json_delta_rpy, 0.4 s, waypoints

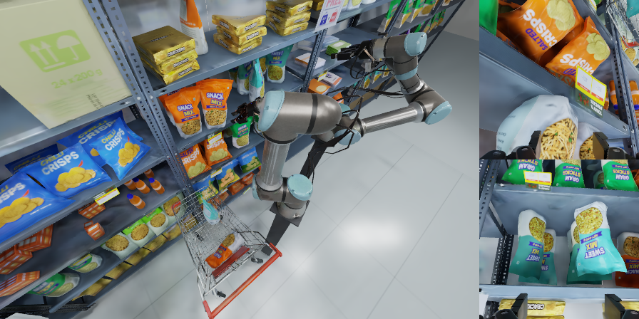R 130 -283 393, 87 -26 -42, 28 96 -1, 79. L 505 78 76, 75 39 -53, -49 87 -5, 56. Camera 5 788 844, 32 -50 -81, -84 -54 0

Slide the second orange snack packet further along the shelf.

{"right": {"position": {"x": 0.0, "y": 0.0, "z": -0.1}, "rotation": {"roll": -0.1, "pitch": 0.0, "yaw": 0.0}, "grip": 0.92}, "left": {"position": {"x": 3.1, "y": 51.6, "z": -32.0}, "rotation": {"roll": -6.3, "pitch": -2.0, "yaw": -27.7}, "grip": 0.63}}
